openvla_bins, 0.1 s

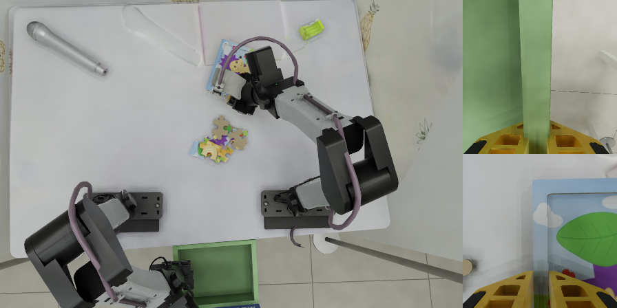R 3 -160 859, -51 -12 85, 31 -95 5, 9. L -147 315 852, -4 17 99, -100 6 -5, 6. Camera 859, 7 -16 -98

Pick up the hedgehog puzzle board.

127 131 129 129 128 129 0 128 128 128 128 128 128 0
